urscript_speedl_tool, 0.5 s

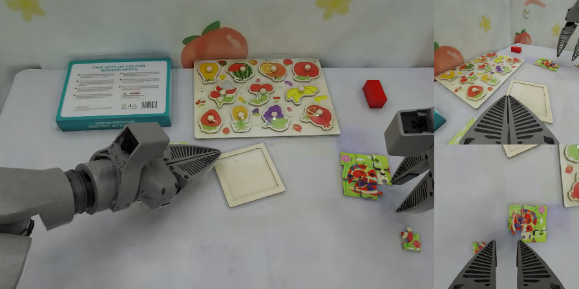R 324 542 255, 0 100 3, 10 -3 99, 44. L 9 548 327, 71 48 51, 58 0 -82, 0. Camera 584, 2 84 54, 100 -3 0

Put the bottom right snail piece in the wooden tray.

speedl(in_tool([-0.016, -0.045, 0.003, 0.01, 0.00, 0.03]), a=5) # right
rq_move(159) # right
speedl(in_tool([0.000, 0.000, 0.000, 0.00, 0.00, 0.00]), a=5) # left
rq_move(255) # left
